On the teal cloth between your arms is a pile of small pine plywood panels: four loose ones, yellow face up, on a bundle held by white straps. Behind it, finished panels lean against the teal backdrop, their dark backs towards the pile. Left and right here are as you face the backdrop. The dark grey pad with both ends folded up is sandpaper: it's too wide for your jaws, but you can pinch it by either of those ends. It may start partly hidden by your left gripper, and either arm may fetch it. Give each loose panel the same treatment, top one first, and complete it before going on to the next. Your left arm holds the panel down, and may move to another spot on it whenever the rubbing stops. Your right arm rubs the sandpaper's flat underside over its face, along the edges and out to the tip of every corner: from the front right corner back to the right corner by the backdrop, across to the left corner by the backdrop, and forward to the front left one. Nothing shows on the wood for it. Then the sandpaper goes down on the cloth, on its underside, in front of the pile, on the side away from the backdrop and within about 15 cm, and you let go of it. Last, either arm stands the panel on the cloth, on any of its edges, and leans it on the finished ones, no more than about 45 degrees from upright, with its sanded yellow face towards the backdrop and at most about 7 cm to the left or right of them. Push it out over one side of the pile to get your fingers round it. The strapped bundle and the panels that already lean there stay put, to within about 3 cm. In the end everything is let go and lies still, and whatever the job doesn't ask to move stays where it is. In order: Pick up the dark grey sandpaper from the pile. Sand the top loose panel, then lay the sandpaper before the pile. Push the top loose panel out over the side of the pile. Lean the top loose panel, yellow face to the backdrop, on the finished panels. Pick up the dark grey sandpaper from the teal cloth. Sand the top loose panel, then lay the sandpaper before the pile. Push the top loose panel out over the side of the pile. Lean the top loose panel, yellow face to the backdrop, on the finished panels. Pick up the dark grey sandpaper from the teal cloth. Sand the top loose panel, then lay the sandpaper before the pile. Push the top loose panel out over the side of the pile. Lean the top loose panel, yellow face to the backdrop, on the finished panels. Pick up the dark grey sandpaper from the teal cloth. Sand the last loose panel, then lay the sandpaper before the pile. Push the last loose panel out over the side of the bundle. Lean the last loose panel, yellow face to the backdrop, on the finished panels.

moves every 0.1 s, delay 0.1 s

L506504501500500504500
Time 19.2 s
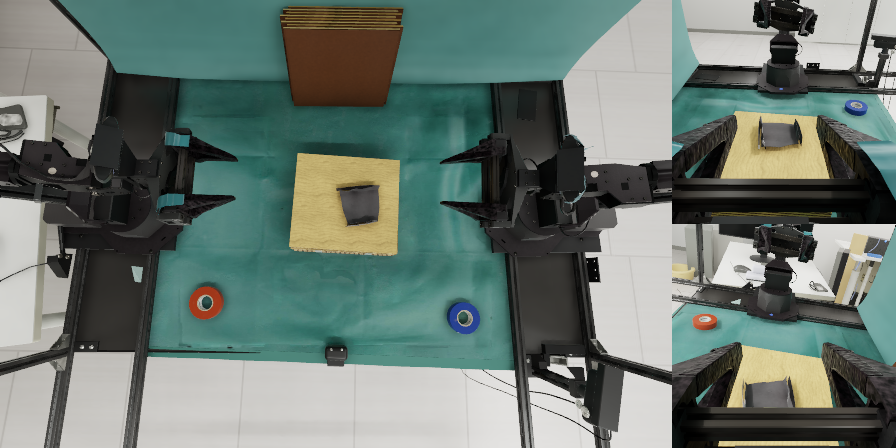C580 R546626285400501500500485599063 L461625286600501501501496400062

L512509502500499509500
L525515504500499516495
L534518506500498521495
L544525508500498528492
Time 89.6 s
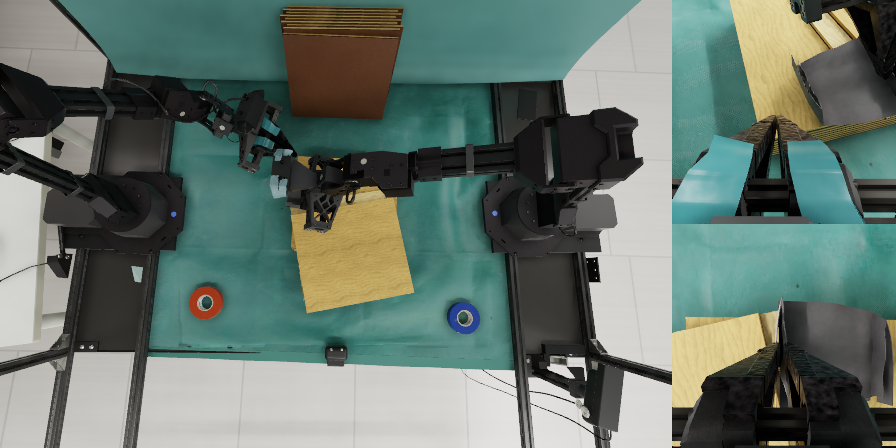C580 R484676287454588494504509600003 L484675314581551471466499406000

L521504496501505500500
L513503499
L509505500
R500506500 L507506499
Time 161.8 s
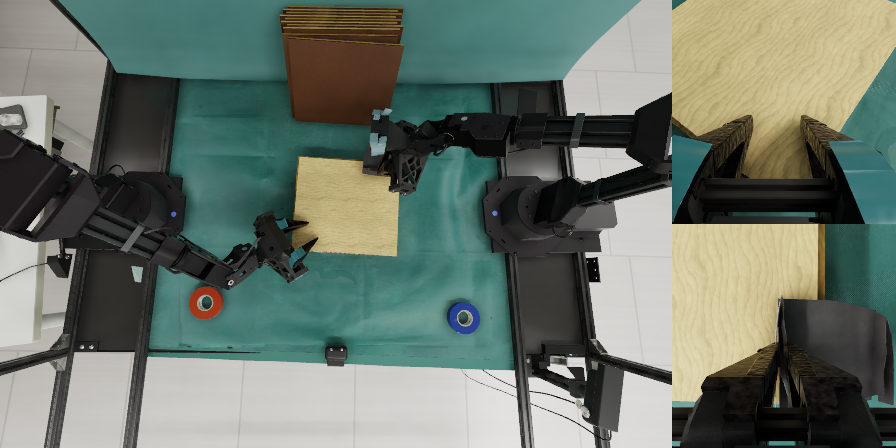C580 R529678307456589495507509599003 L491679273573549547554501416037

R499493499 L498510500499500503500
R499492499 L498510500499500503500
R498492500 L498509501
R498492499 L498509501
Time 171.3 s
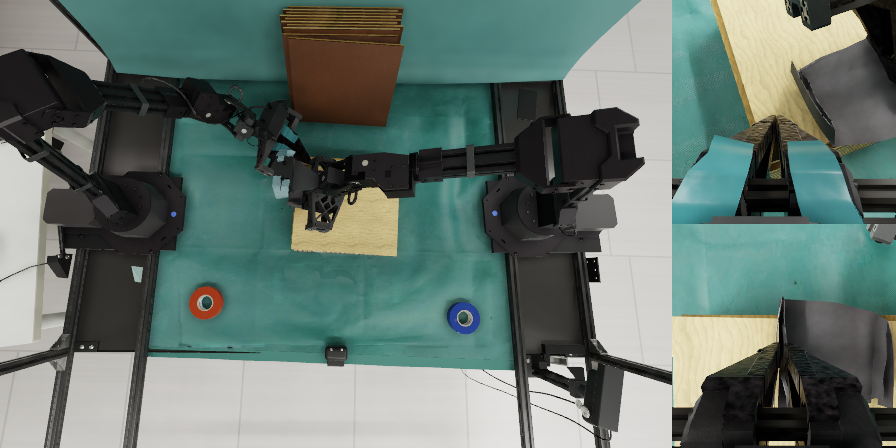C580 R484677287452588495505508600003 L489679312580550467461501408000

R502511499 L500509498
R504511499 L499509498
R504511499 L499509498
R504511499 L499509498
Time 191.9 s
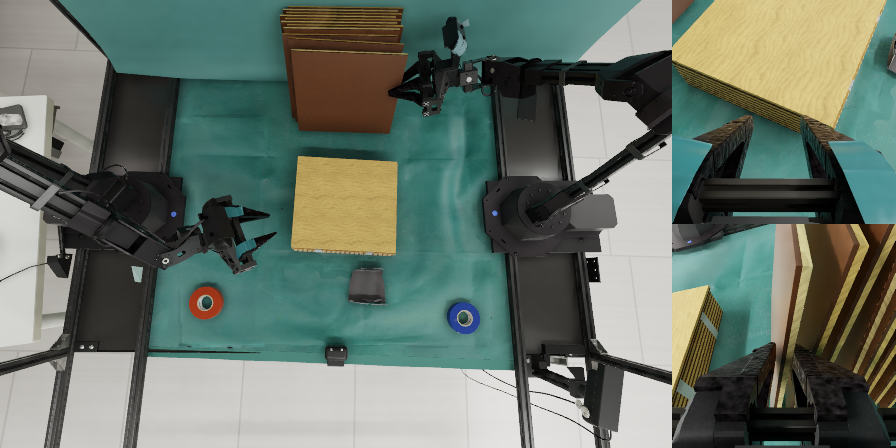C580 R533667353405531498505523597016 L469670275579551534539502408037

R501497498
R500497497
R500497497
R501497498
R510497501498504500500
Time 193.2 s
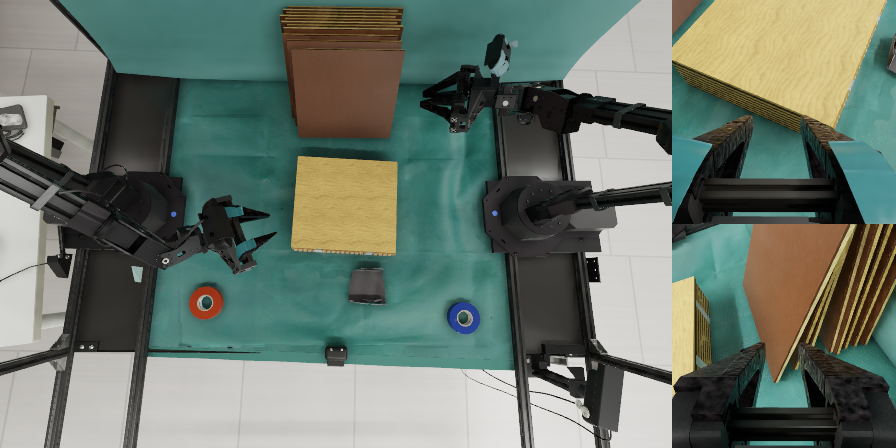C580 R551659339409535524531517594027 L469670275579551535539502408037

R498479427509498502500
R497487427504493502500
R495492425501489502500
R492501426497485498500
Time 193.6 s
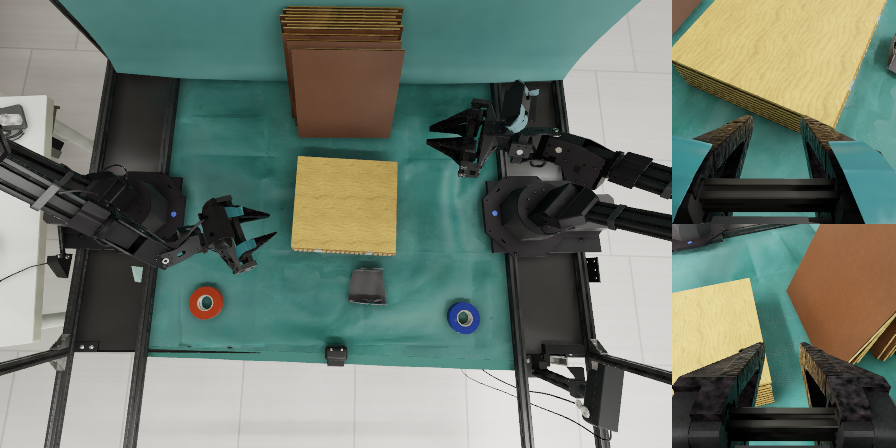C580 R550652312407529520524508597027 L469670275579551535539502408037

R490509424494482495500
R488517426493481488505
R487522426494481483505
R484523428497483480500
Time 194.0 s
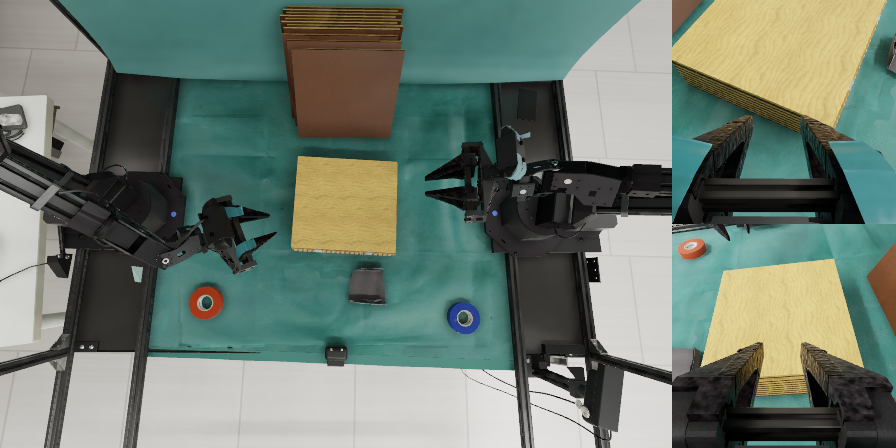C580 R547656285409540496502514599031 L469670275579551535539502408037

R483522428499485479500
R482522428502488478500
R482523429504490477500
R478526431507495477500
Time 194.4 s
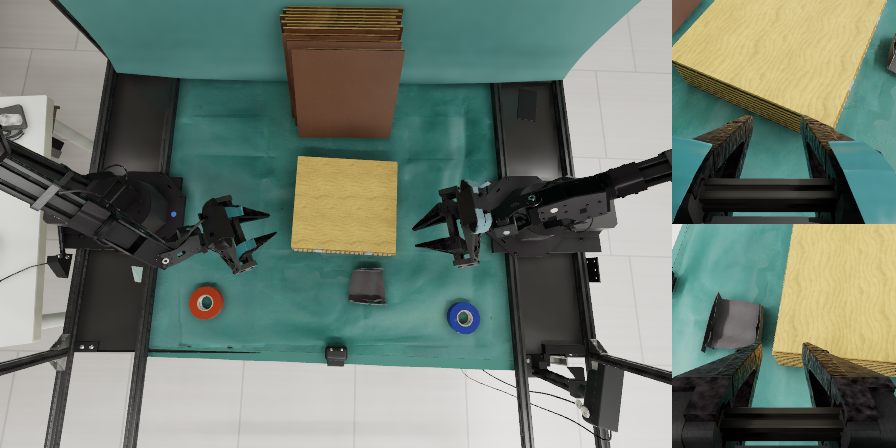C580 R542665261424563483489513599031 L469670275579551535539502408037

R475528433507499477500
R468531440509504479500
R463535449509508481500
R464532462508509485500
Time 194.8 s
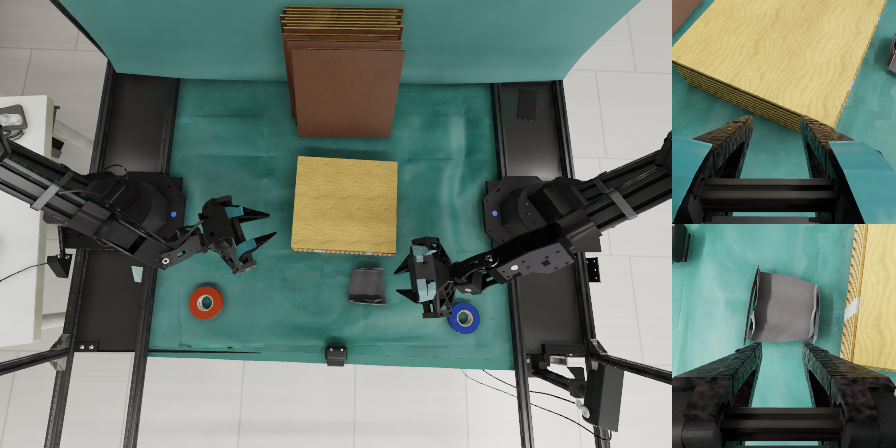C580 R532676240444583493495505600031 L469670275579551535539502408037

R468527471506509488500
R476517480504507493500
R483511485502504496500
R490503490
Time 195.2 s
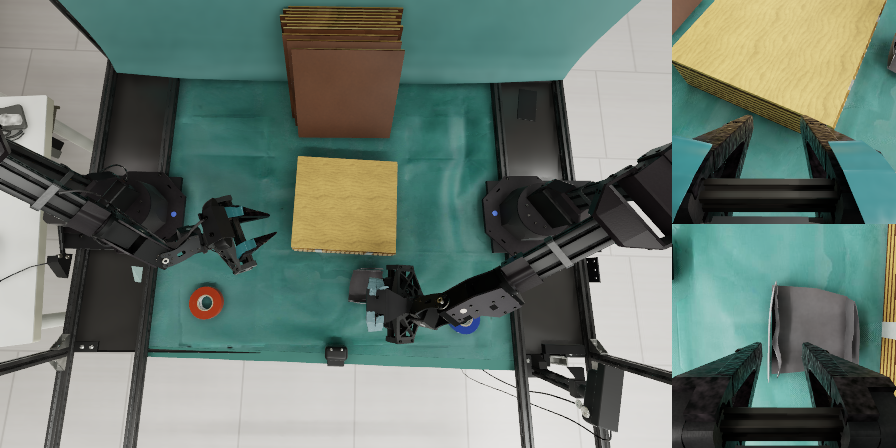C580 R524685234455589503505499600031 L469670275579551535539502408037

R495499493
R496496495
R496496495
R497496495
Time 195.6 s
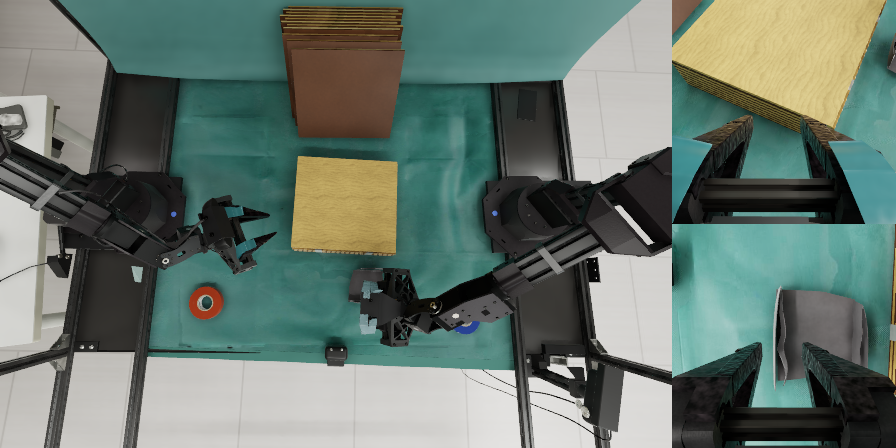C580 R523686233456589503506499600031 L469670275579551535539502408037

R497496495
R498498497
R499498497
hold
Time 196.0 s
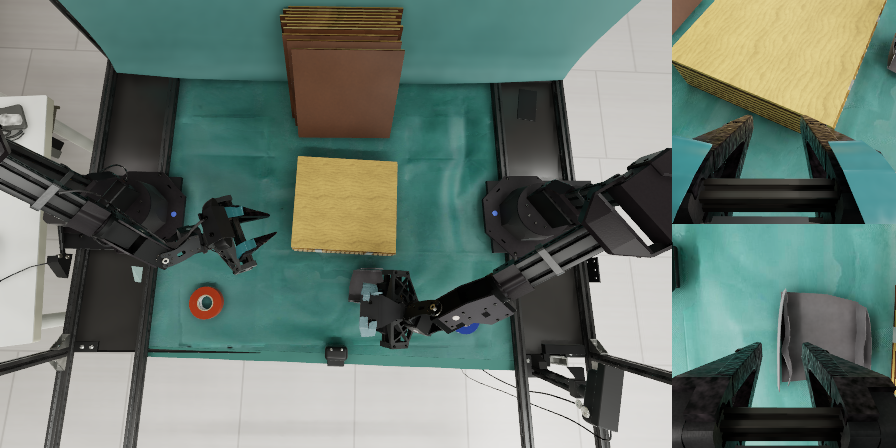C580 R523685232455589503505499600031 L469670275579551535539502408037

hold
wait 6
R498508501
R497517503500502500500
R495526505
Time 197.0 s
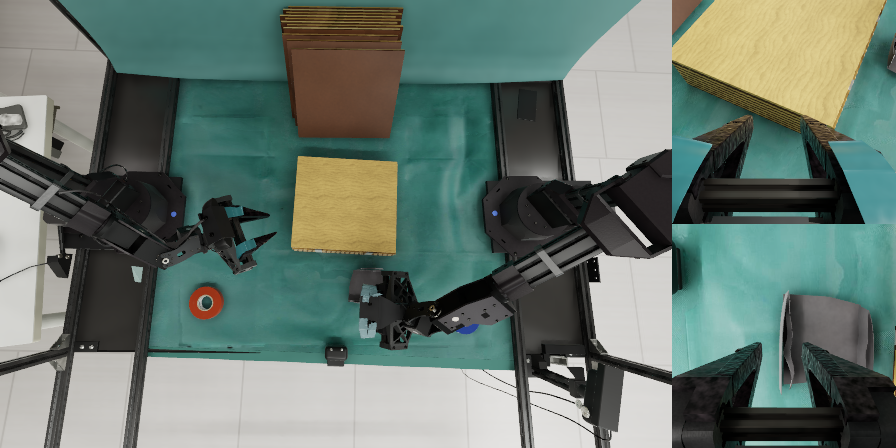C580 R522687231454589503506500600031 L469670275579551535539502408037

R496532507501502500500
R498530508
R500525508
R501516508501501498484
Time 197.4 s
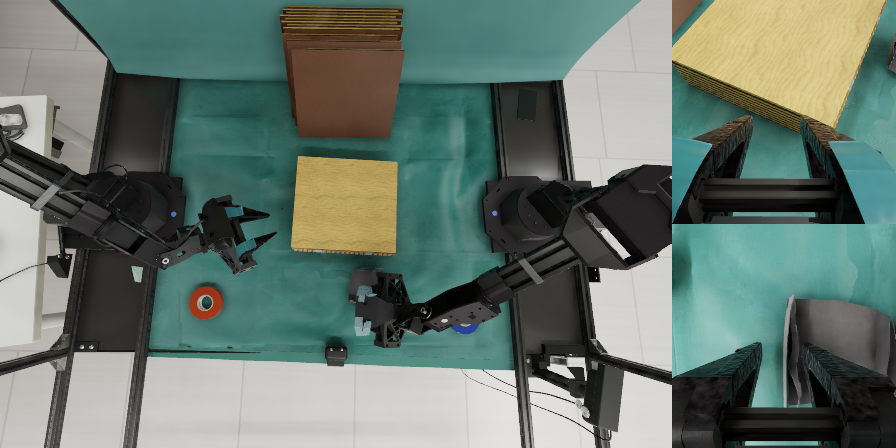C580 R520695231453588503506500600031 L469670275579551535539502408037

R502509509500502498484
R502506508500502499491
R503506507
R503506506
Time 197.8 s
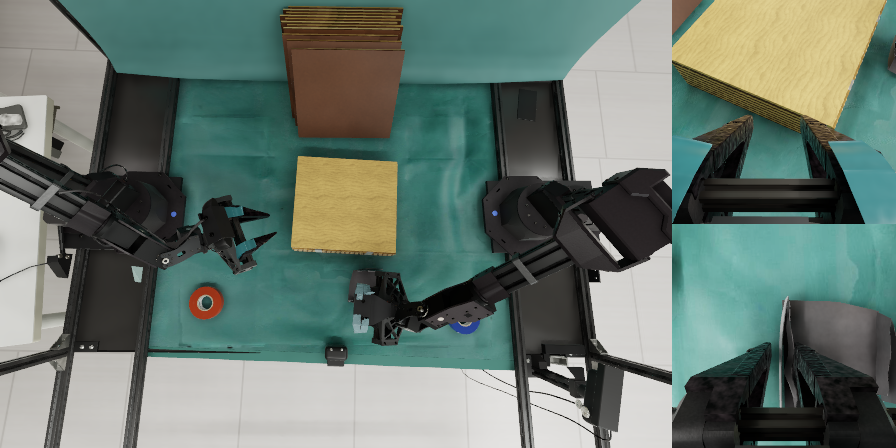C580 R520696232453588503507500600017 L469670275579551535539502408037

R504506506
R503505506501501498484
R504506506501501498484
R504505504501501498495
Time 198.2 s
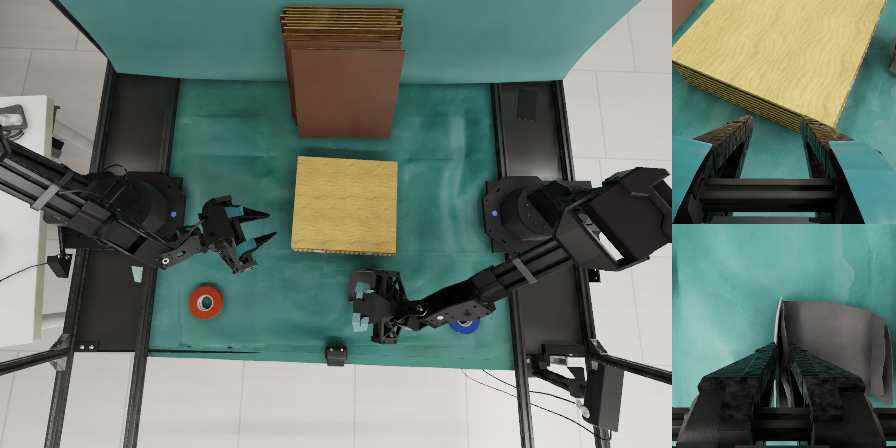C580 R520696232453588504508500600003 L469670275579551535539502408037

R504505503
R504505503
R503505503
R504505503
R503504502
R504496502
R506488502500502499498
R508471501499504499498 L507503499500498500500
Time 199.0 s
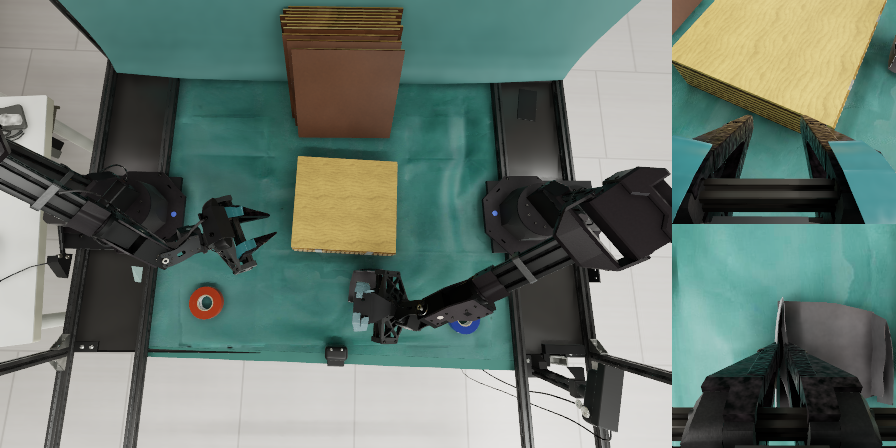C580 R521696233454589505509499600003 L469670275579551535539502408037

R508454499498505501498 L514506499499496500500
R508433497496506503498 L526510497499492499500
R508421497495506504498 L535512497500488498500
R507438521495508504498 L538513496500487499500
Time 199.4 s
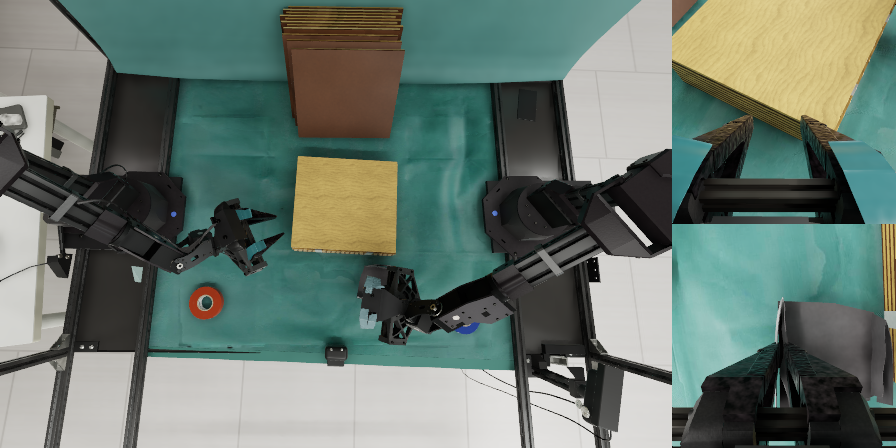C580 R525680235457590507517500599003 L476674274575551541547503412037

R506459545494510504498 L537512497500488499500
R504483566495511503498 L528508498499490498500
R502496575496512503498 L521504499499493498500
R503505566496510503498 L513506498499496498500
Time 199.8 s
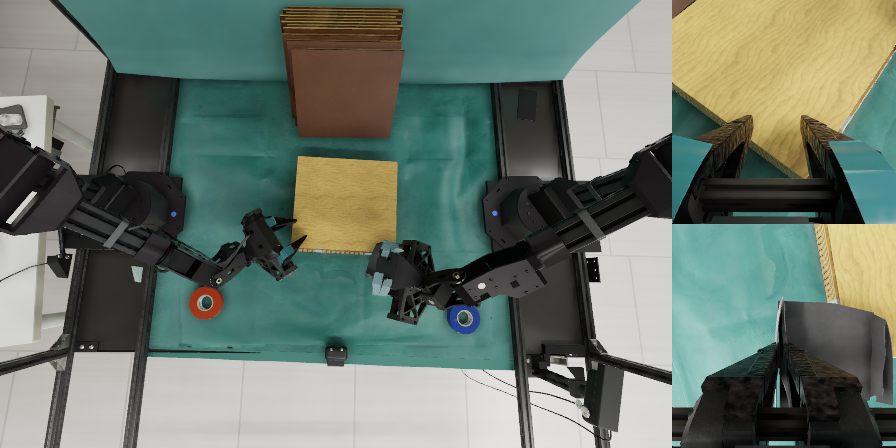C580 R528673253456589508528506596003 L485679274570551550556504418037

R503508554497507503498 L507509499
R501511532498504503498 L504509499
R499514516499502502498 L503510499
R498515504 L502508498
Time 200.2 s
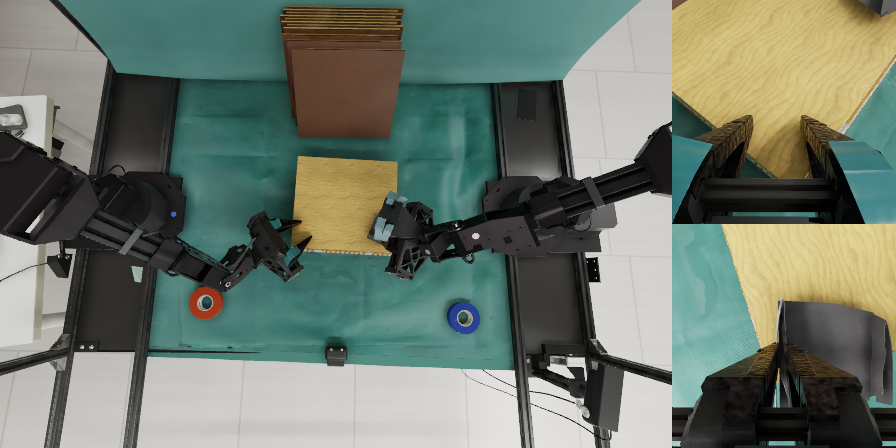C580 R529678267455589508535509593003 L487681274570549551558501419037

R497515502 L501508498
R497510502 L500508499
R498505502 L500508499
R498503503 L500507499
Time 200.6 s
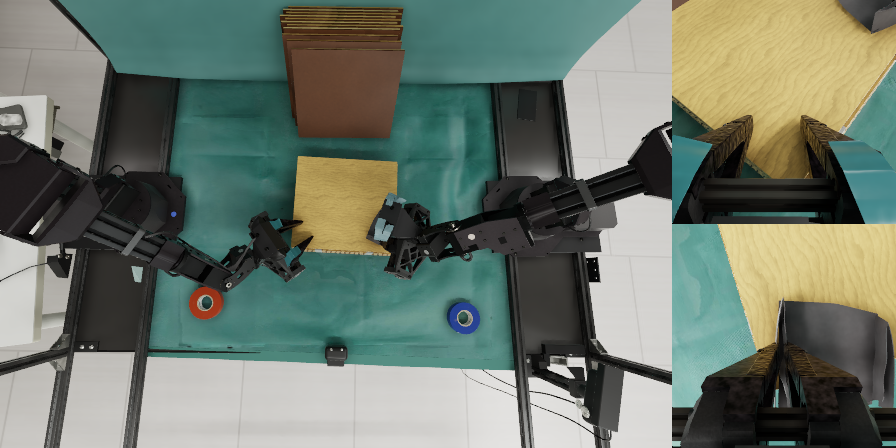C580 R529680266454588507534510594003 L488681274571548551558501419037

R499503503 L499508499
R499503503 L499508499
R499503503 L499508499
R499503503 L499508499
R499503503 L499508499
R499503503 L499508499
R499503503 L499508499
R499503503 L499508499
R499503503 L499508499
R499503503 L499508499
R498502494502501499498 L499508499
R498502485503501499498 L499508499
R498501479504500498498 L499508499
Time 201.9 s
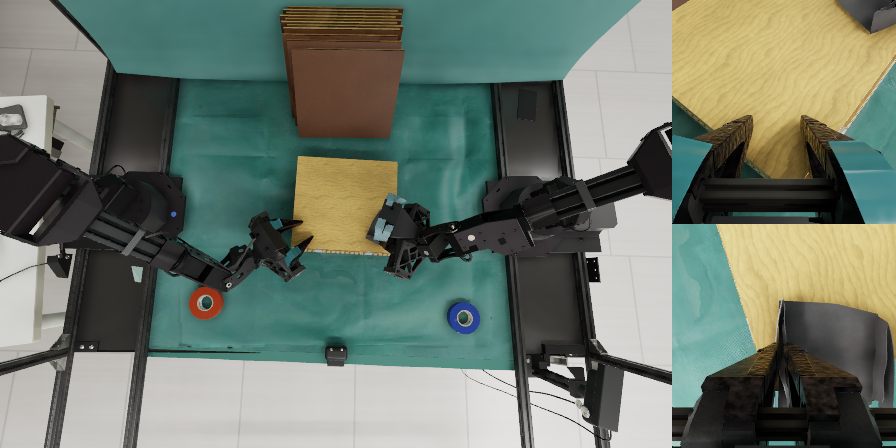C580 R529681266454588510536508593003 L488681274571548551558501419037

R498501474504498498498 L499508499
R499496488503495499498 L499508499
R501491505501492500498 L499508499
R501495525500491500498 L499508499
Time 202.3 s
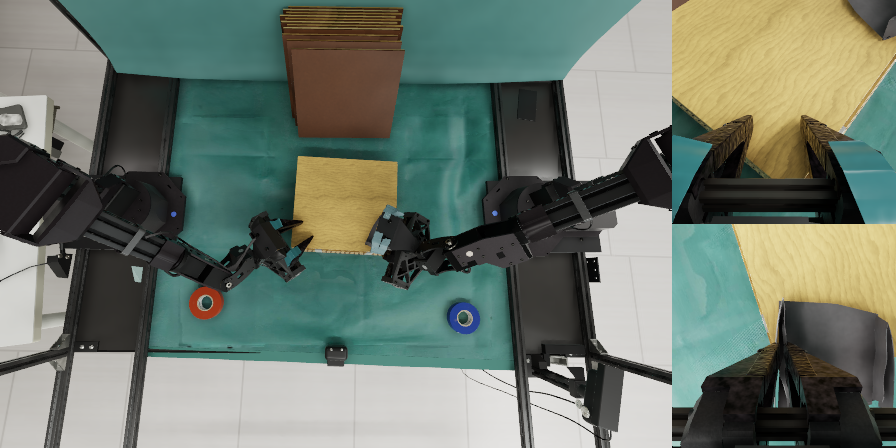C580 R529680263456589512531503595003 L488681274571548551558501419037

R501498541499492501498 L499508499
R500501551499493502498 L499508499
R501503553499493501498 L499508499
R502503552499495501498 L499508499
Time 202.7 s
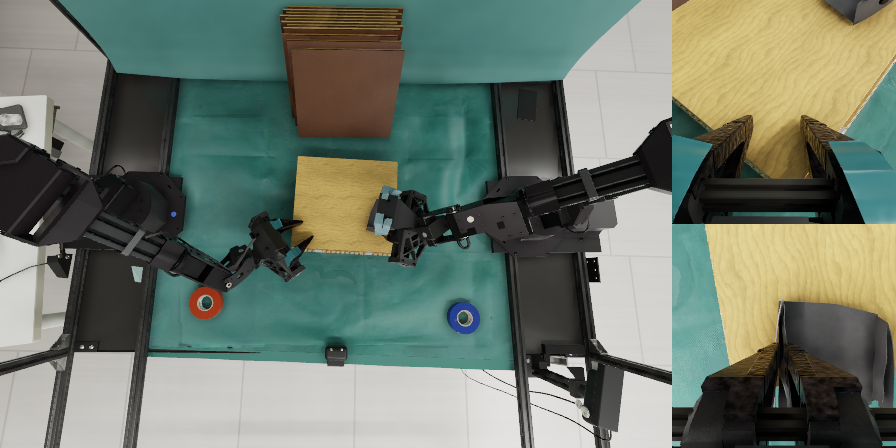C580 R529680277454589505517504599003 L488681274571548551558501419037

R503502553499497500498 L499508499
R504502554499498499498 L499508499
R505503555498498499498 L499508499
R505503555498498499498 L499508499
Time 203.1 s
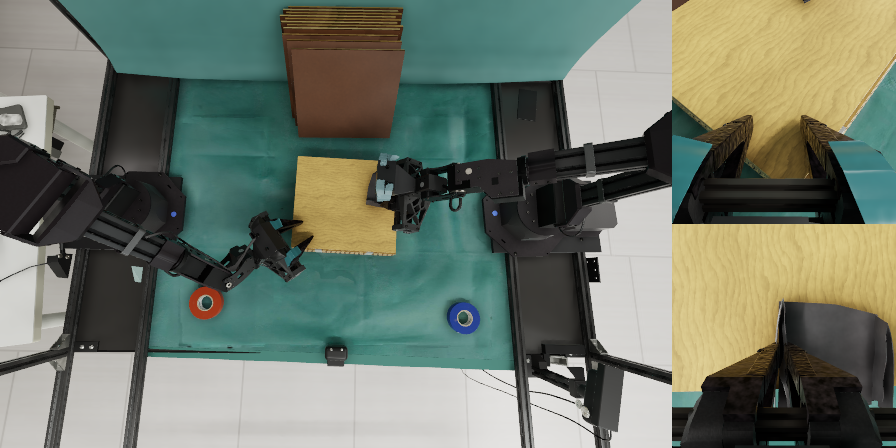C580 R530680293453588500507503600003 L488681274571548551558501419037

R504502554498499500498 L499508499
R503502545498500500498 L499508499
R502501536499501500498 L499508499
R501497523 L499507499
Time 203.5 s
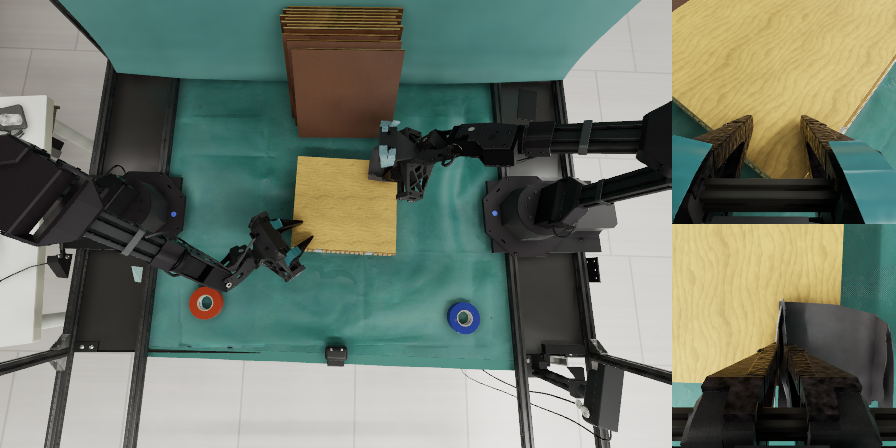C580 R531680307453588497503505600003 L488681274571548551558501419037

R500492515 L499508499
R493493507498502500498 L499508499
R485492501496501501498 L499508499
R482495500497501501498 L499508499
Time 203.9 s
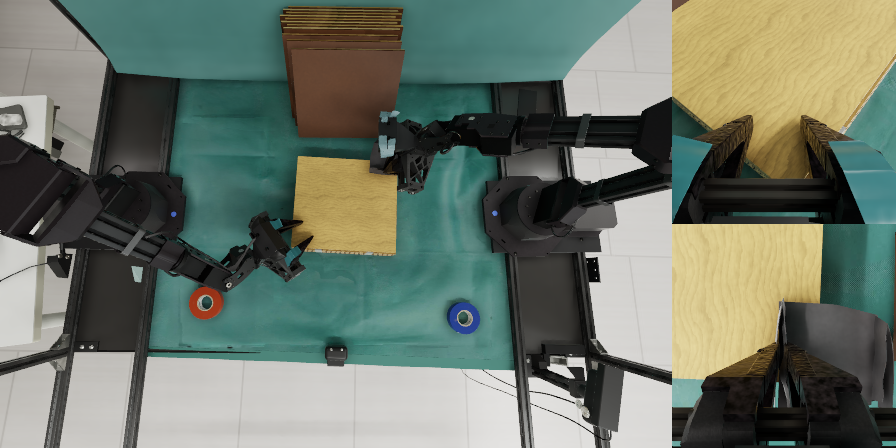C580 R531680308455589495504507600003 L488681274571548551558501419037

R484498501 L499508499
R487501502 L499508499
R488502501 L499508499
R479501500 L499508499
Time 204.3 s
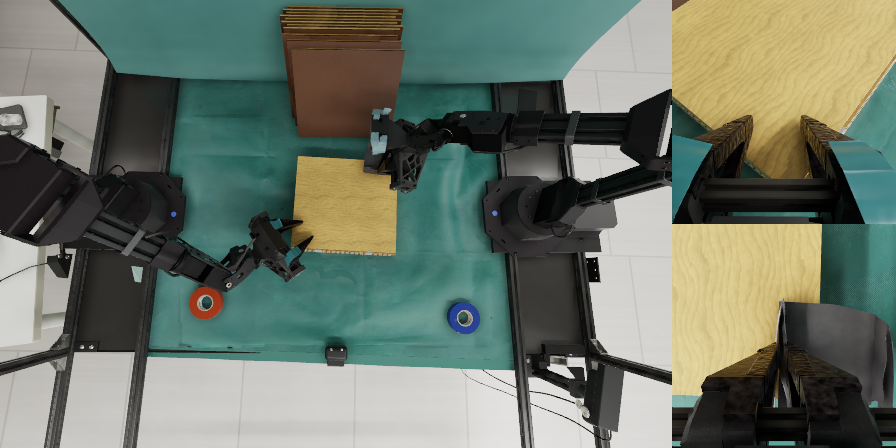C580 R528680309454589495505509599003 L488681274571548551558501419037

R470500499 L499508499
R461500498 L499508499
R455500497 L499508499
R452500498 L499507499
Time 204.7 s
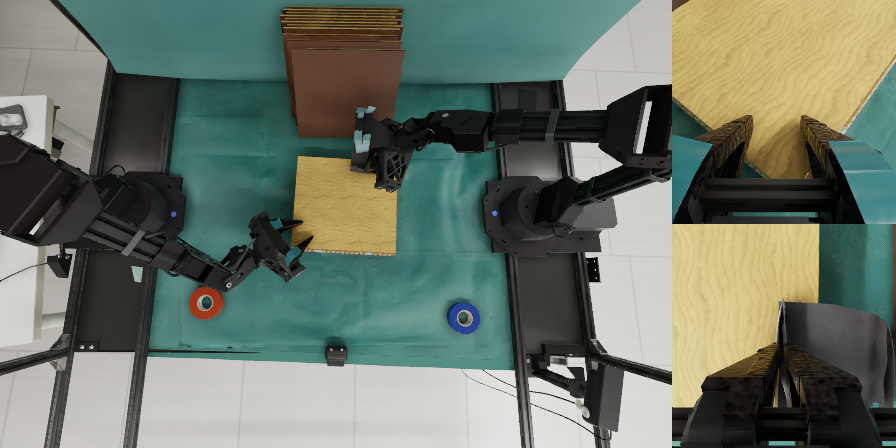C580 R517680310454589495506509599003 L488681274571548551558501419037

R451500498 L499508499
R451499499 L499508499
R452500498 L499508499
R452500498 L499508499
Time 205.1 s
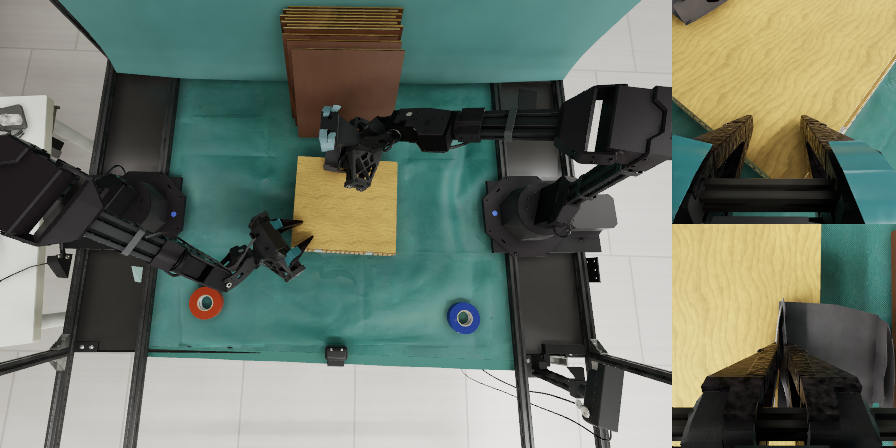C580 R501680310454589495506509599003 L488681274571548551558501419037

R452500498 L499508499
R459500498 L499508499
R467500497 L499508499
R480501496 L499508499
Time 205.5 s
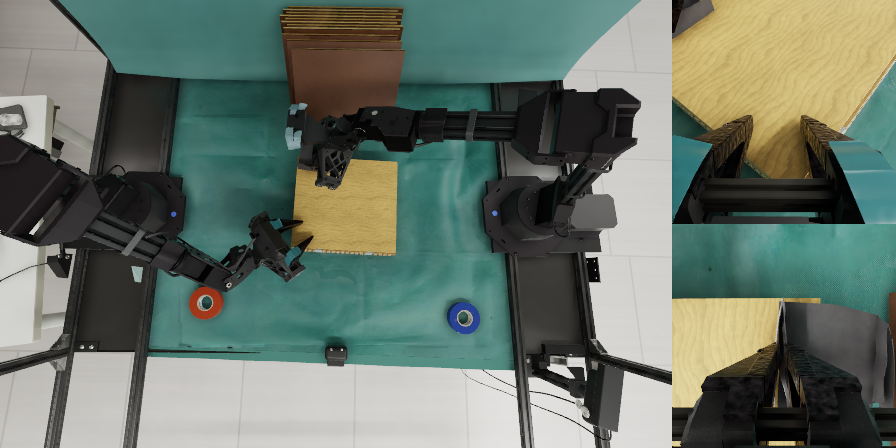C580 R487680311454589495506509599003 L488681274571548551558501419037

R490502496 L499508499
R494501496 L499508499
R495501496 L499508499
R496501496 L499508499
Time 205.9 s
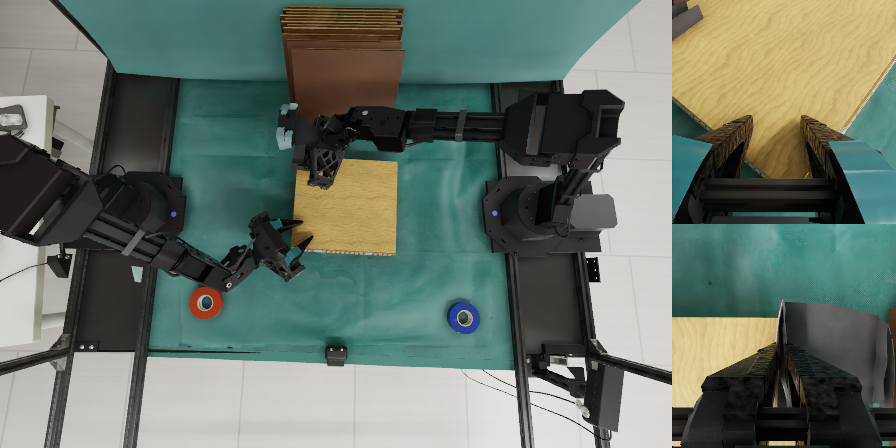C580 R486680311454589495505509599003 L488681274571548551558501419037

R496501496 L499508499
R496501496 L499508499
R496501496 L499508499
R496501496 L499507499
R496500496 L499507499
R496501496 L499508499
R497501496 L499508499
R496500496 L499507499
R497501496 L499508499
R497500496 L499508499
R496500491504499501498 L499508499
R497501486508499500498 L499508499
R497501474510498500498 L499508499
R497502462510498500498 L499508499
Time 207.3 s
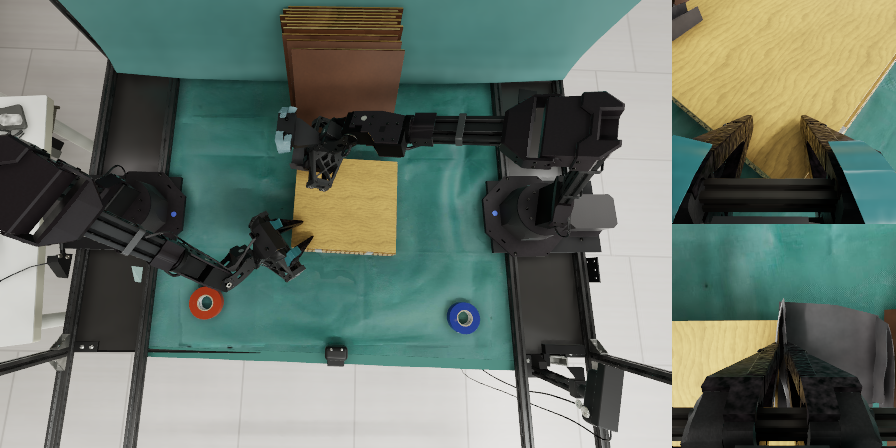C580 R485680311454589502508501600003 L488681274571548551558501419037

R496502449506496500498 L499507499
R495501438503495499498 L499507499
R497502442495495500498 L499508499
R498503449490495500498 L499508499
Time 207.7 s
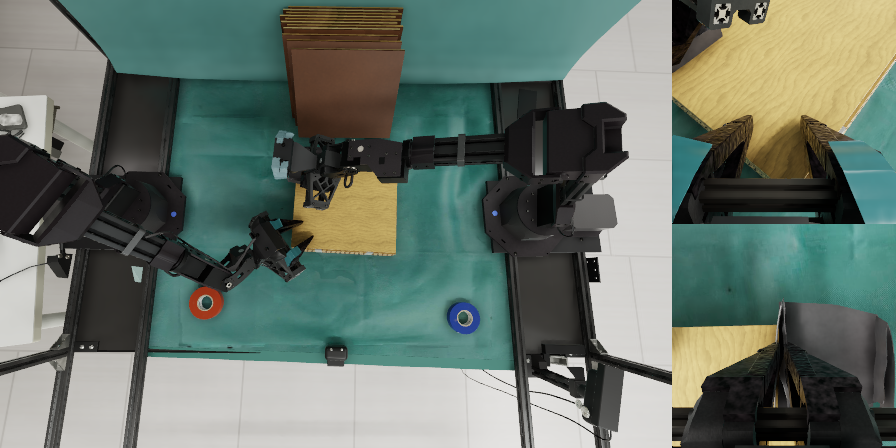C580 R483680298453588506507497600003 L488681274571548551558501419037

R500493463489497500498 L499507499
R500483470491498499498 L499507499
R500484476494497500498 L499508499
R498485482497497501498 L499508499
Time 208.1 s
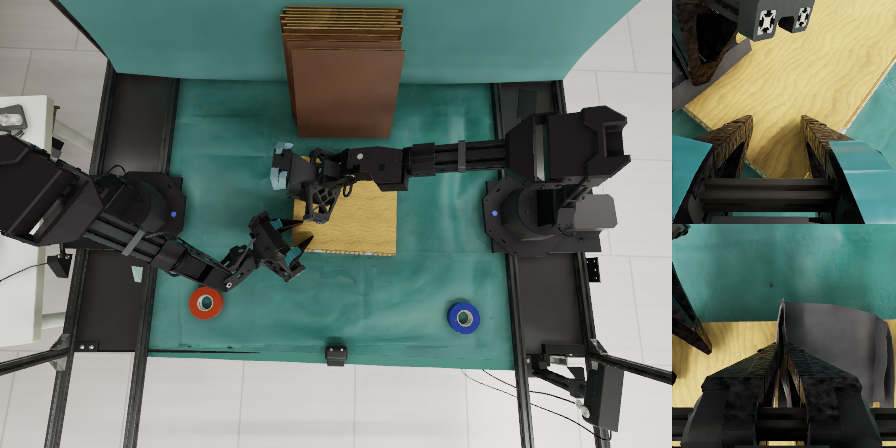C580 R485680291456590496507507600003 L488681274571548551558501419037

R496490488499498503498 L495502498500502501500
R496494490500498503498 L490499498501504500500
R495493490500498503498 L480489498501508498492
R496493490500498503498 L471478497500510496492
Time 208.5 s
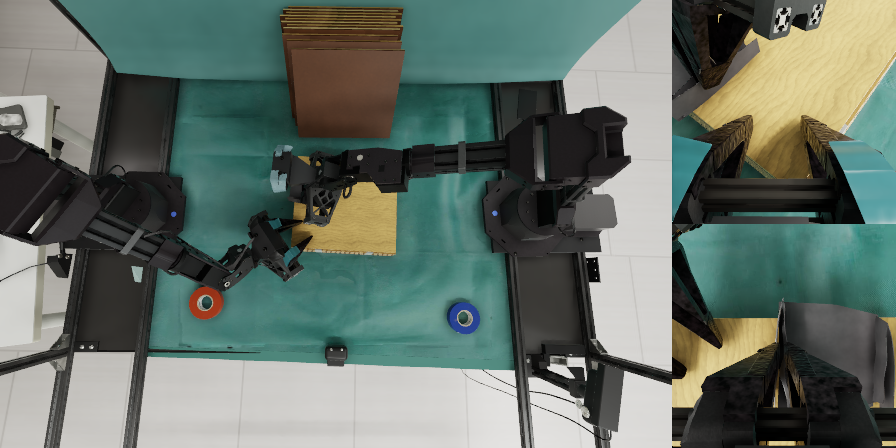C580 R484680291456589496506508599003 L485681275573548550555502417035

R497493489500498502498 L467471505502519490486
R497493490 L466469512505527485490
R497493493 L471477525505528485488
R497493494 L478485532504524487493
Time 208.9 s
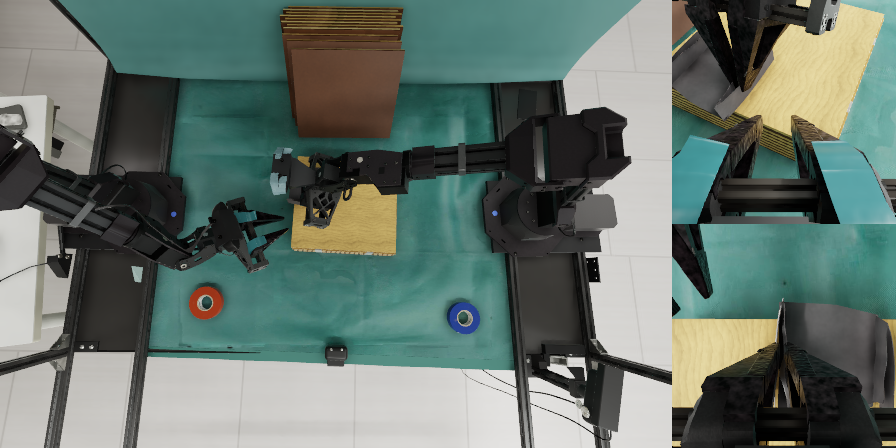C580 R484680290455589495505508600003 L474671278590534528531498405019

R497493495 L485494524503515493500
R497493496 L488497524501512496494
R497494499 L491497526499513496494
R498494500 L495498539498509498495
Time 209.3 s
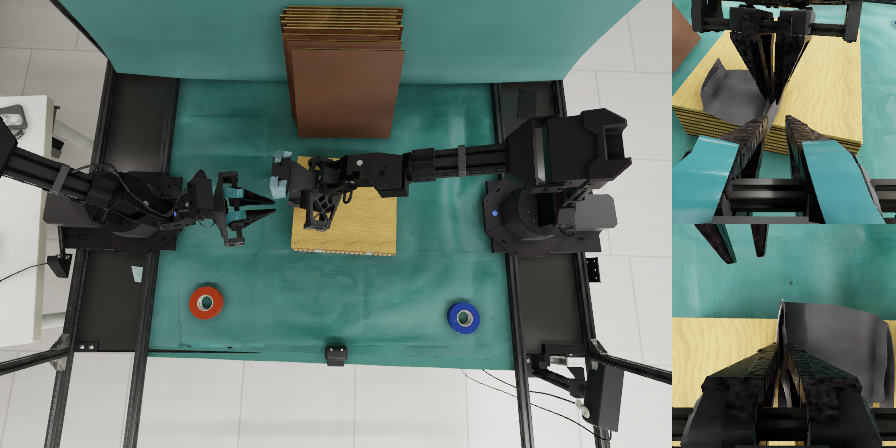C580 R484680288455589495504508600003 L470668287596526512514495401010

R498495501 L497500530499506500500
R499495502 L499502529500507502500
R499495502 L504502528501512504500
R499495502 L505500528502508504500
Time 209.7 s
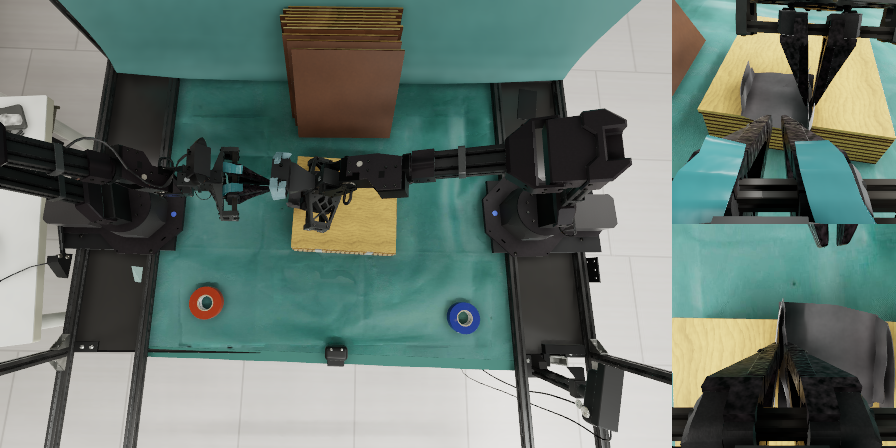C580 R484680288455589495504508600003 L469669299596528502505492400007

R499497502 L506501533503510506500
R499497502 L514503532506518511500
R499498502 L519506544510522515500
R500499502 L528511532511523513493
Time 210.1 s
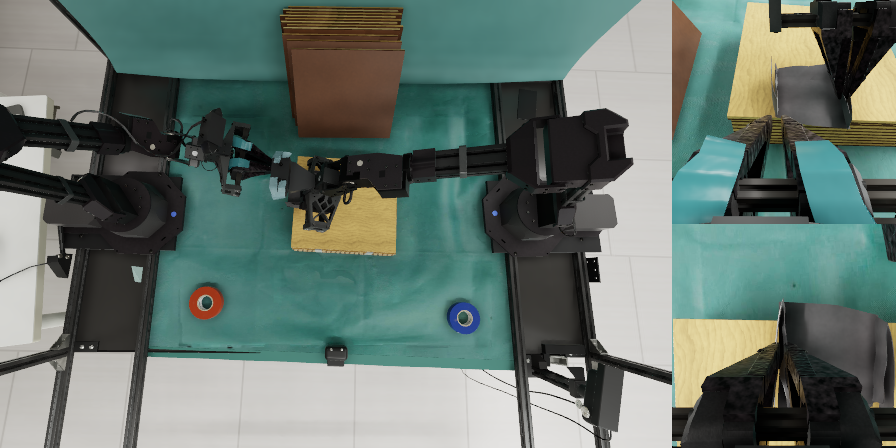C580 R484679288454589495504508600003 L473671310591539486487495401007

R500500502 L535515517509522510493
R500500502 L537515503505517506500
R500500502 L537512497503513503500
L529507495502509501500
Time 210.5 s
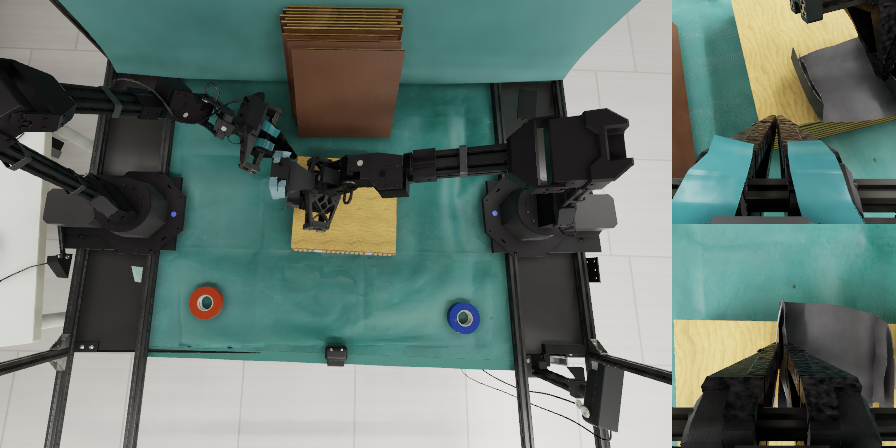C580 R484679288454589495504508600003 L483678314581551470466499406000

L521503497501505500500
L513500500
L509499501
L507501501
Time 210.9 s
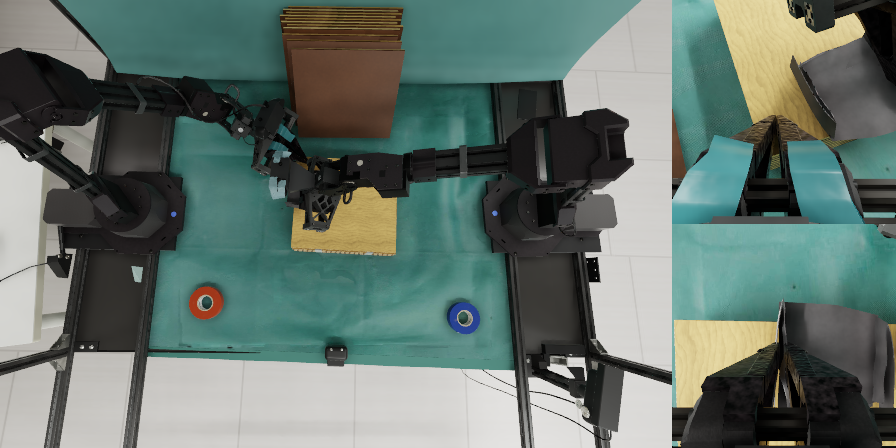C580 R484679288454589495504508600003 L487681313578552466462498408000

L507503501
R500506500 L506507500
R500512501 L504509500
R501512500 L503508500
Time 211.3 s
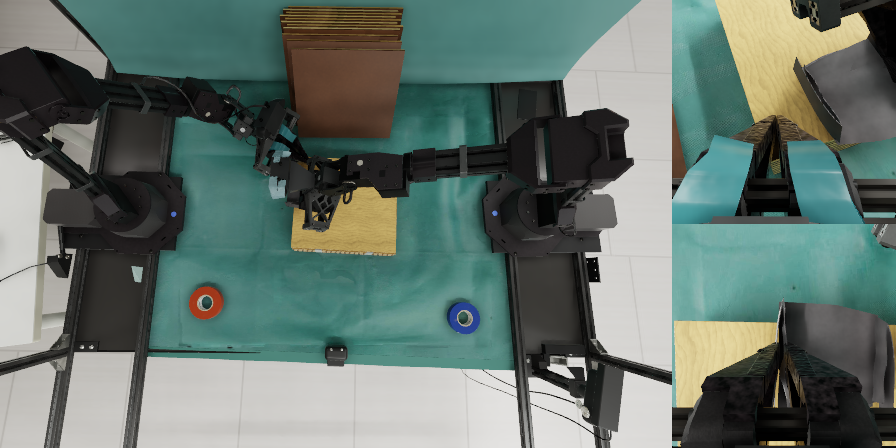C580 R483678288453588495504508600003 L488681313580550467462500408000

R503513500 L502508499
R505514500 L502508500
R505514500 L502508499
R505512500 L501508499
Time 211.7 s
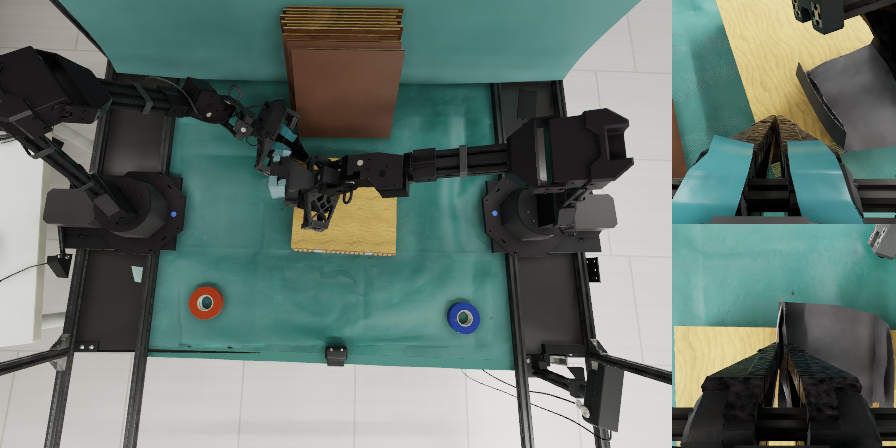C580 R482678288452588495504508600003 L488681314581549467462500408000

R505512499 L501508499
R503511499 L501508499
R502508499 L501507500
R501505499 L501508499
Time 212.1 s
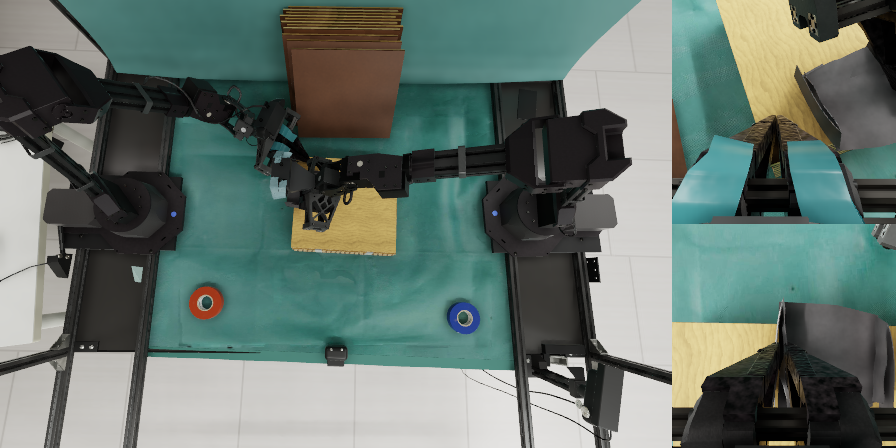C580 R483680288453588495504508600003 L488681314581549467462500408000

R502504500 L501508499
R502504499 L501508500
R501503499 L501508499
R501503499 L501508499
R501503499 L501508500
R501503500 L501508499
R501503500 L501507499
R501503500 L501508499
R501503500 L501508499
R501503500 L501507500
R501503500 L501508499
R500503489500499500498 L501508500
R500503479500498500498 L501508499
R499503463501495499498 L501508500
R498503447502493499498 L501508499
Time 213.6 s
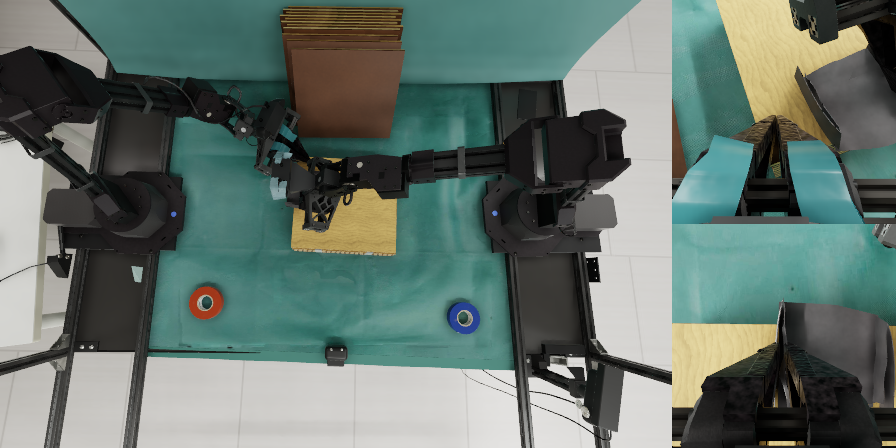C580 R483680288453588496505507600003 L488681314581549467462500408000

R498503432502490499498 L501508499
R498503423502489499498 L501508499
R499502423501489499498 L501507500
R500502426500489499498 L501508499
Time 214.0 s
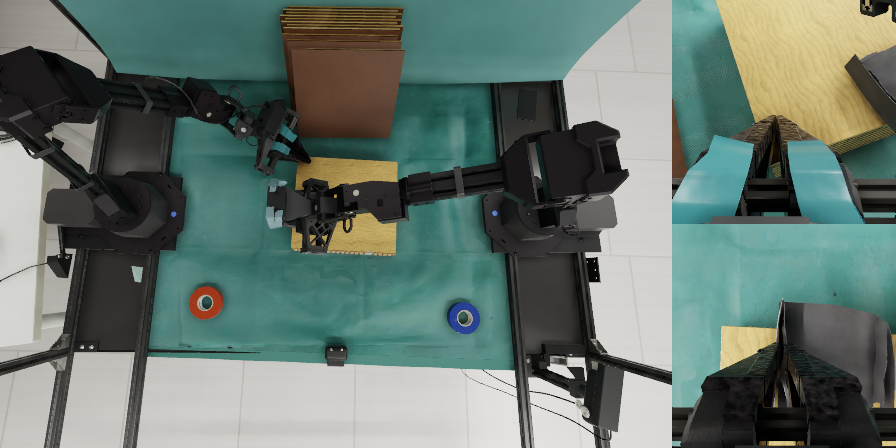C580 R481680272453588496499504600003 L488681314581549467462500408000

R503493428500491499498 L501508499
R506485428500493499498 L501508499
R518485423500497500498 L501507500
R527485425500501502498 L501508499
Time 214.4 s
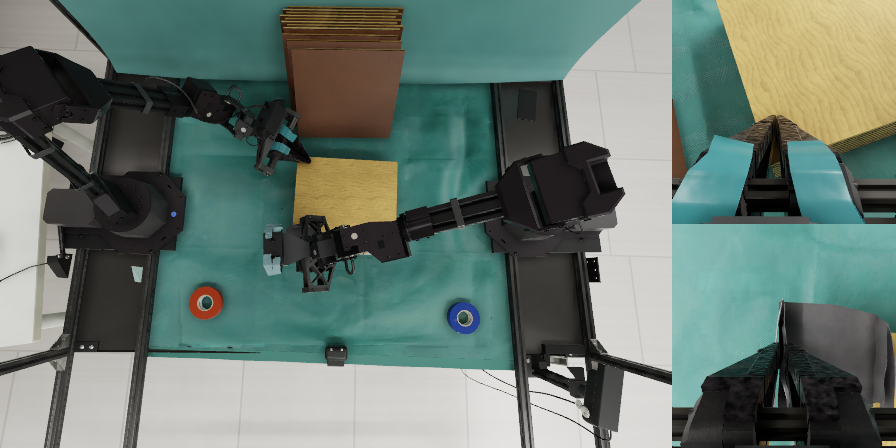C580 R484680250457590493494505600003 L488681314581549467462500408000

R539491438500504503498 L500504499
R548495450500504504498 L498500500
R555502470500504505498 L496493498
R559512486500503505498 L493486497501498502500
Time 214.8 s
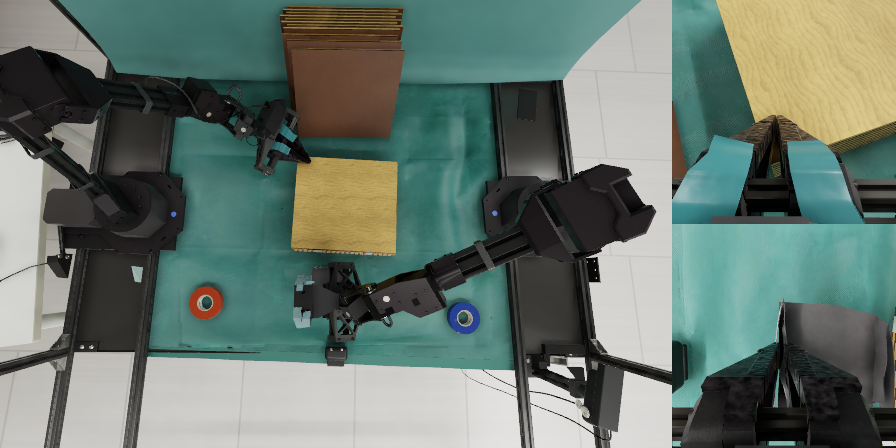C580 R502685232458591497502504600003 L488681313580550466462499408000

R551516495500502504498 L489485488501492500500
R543518497500502504498 L488485481501487499500
R524514497500500504498 L487490473500483498500
R510510495500498504498 L486493469500481498500
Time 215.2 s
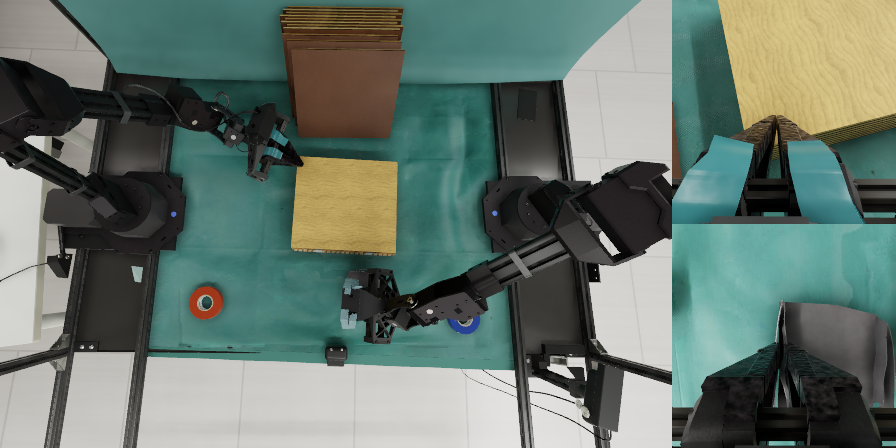C580 R519695232457590500508504600003 L483678308582552478474500403000

R500502495499497503498 L485496469500480499500
R499499496 L484497469499479499500
R499497497500499501528 L485499472498480499500
R499497498500499501528 L486500476497482499500
